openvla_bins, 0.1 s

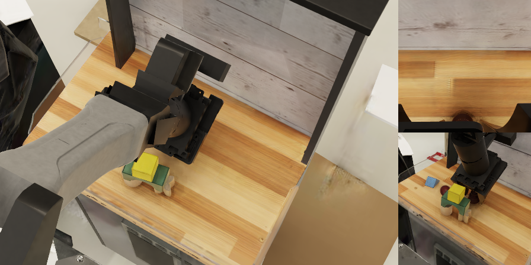R -35 15 899, 25 -2 97, 86 46 -21, 51. Camera 841, 0 -41 -91

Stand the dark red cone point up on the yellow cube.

128 128 128 128 128 128 66
